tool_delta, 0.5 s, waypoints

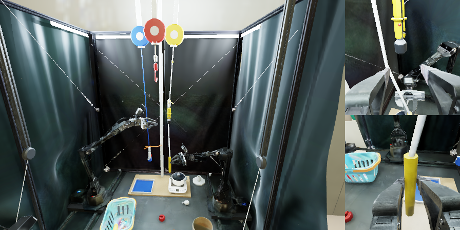R -9 738 1180, -98 6 -20, -20 3 98, 18. L -121 401 1160, 95 1 31, 31 2 -95, 48. Camera 1026, 0 28 96, 100 -1 0

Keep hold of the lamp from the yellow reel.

R442494514508499503482 L500500500500500500501
